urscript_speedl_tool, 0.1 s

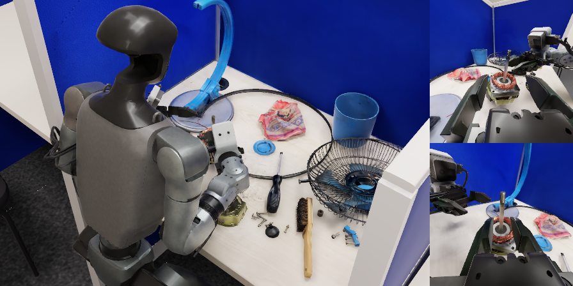R 3 871 988, -26 8 96, 96 -5 27, 29. L -63 863 1021, 97 -5 -24, -24 0 -97, 66. Camera 992, 0 67 74, 100 0 0

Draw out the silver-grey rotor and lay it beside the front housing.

speedl(in_tool([0.001, 0.002, 0.033, 0.00, 0.00, 0.00]), a=5) # right
rq_move(169) # right
speedl(in_tool([0.000, 0.000, 0.000, 0.00, 0.00, 0.00]), a=5) # left
rq_move(49) # left
